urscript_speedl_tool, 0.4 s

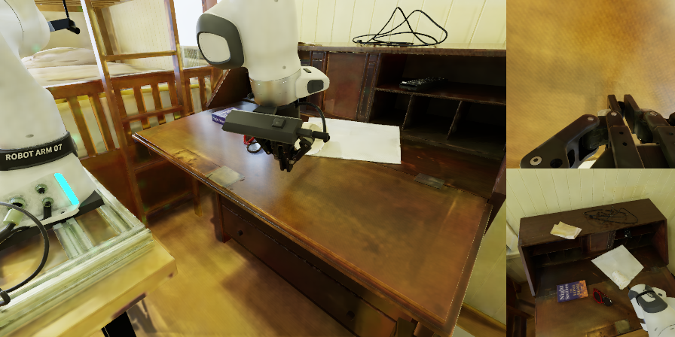R 67 268 493, 15 96 21, -85 1 53, 13. Camera 299, -1 49 87, 100 3 0

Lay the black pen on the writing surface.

speedl(in_tool([0.000, 0.000, 0.000, 0.00, 0.00, 0.00]), a=5)
rq_move(255)
